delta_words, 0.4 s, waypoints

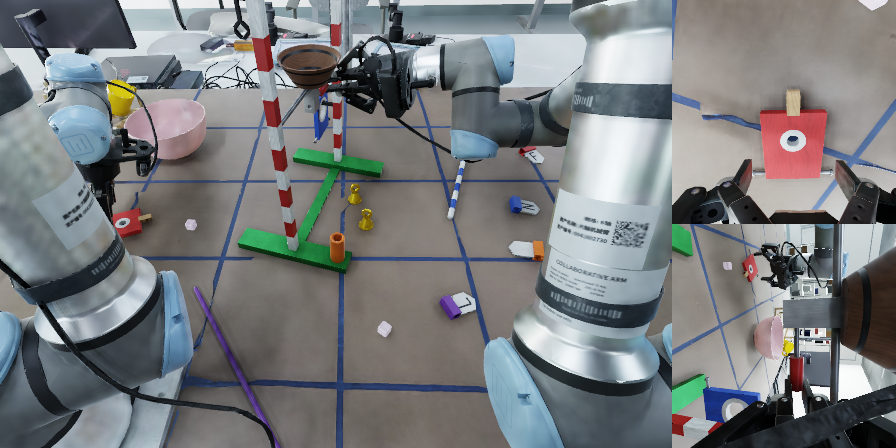R -20 330 681, -92 26 28, -24 -97 8, 14. L -487 543 537, -24 97 -10, 36 0 -93, 88. Camera 579, -1 73 68, 100 2 0

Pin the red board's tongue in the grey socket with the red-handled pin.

R right 0 tipaway 0 close 14 L down 28 near 1 ccw 1 close 40
